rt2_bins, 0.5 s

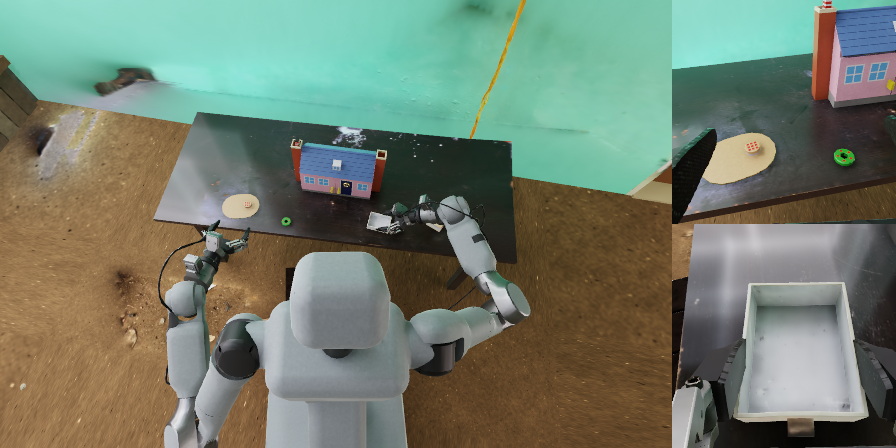R 524 -170 27, 19 74 -65, 97 -26 -1, 64. L 416 329 221, 92 -27 -29, -27 -96 2, 100. Camera -142 7 1274, 47 -1 -88, 0 -100 1

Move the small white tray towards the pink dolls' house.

0 125 186 130 128 127 128 101 128 128 128 128 128 128 0
